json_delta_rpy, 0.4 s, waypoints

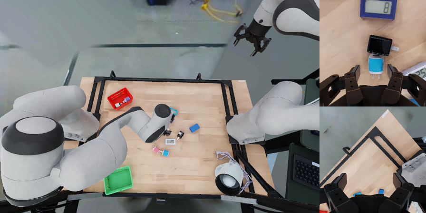R 296 -375 397, 0 0 -100, -70 -71 0, 85. L -18 20 31, 0 3 -100, -48 -88 -2, 52. Camera -258 30 930, 41 -1 -91, 2 -100 2

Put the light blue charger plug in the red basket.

{"right": {"position": {"x": -0.1, "y": 0.5, "z": -0.2}}, "left": {"position": {"x": 5.1, "y": -6.5, "z": -3.6}, "rotation": {"roll": -1.9, "pitch": -0.5, "yaw": -0.8}, "grip": 0.15}}
